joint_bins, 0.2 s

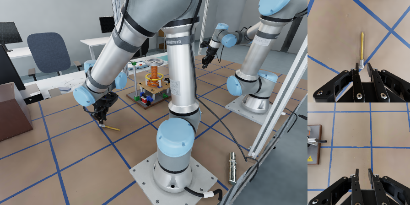R joints 60 -103 133 -135 -82 -30, 440 -426 157, 26 1 -97, 3 -100 0, 29. L joints -63 -97 -129 -39 91 171, 450 461 53, 4 4 -100, -58 81 1, 28. Camera -235 641 579, 66 -52 -54, -63 -78 -1

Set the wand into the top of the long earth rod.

128 128 128 128 128 128 83 128 126 127 131 128 128 81
